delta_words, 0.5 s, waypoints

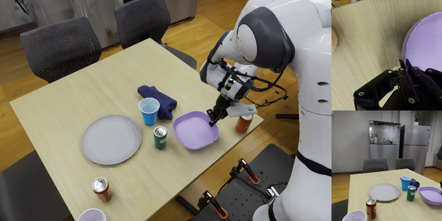R 209 849 637, -28 95 -12, -87 -30 -39, 7. Camera 907, 0 77 64, 100 0 0

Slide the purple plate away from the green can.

R right 20 up 4 away 33 ccw 8 close 6
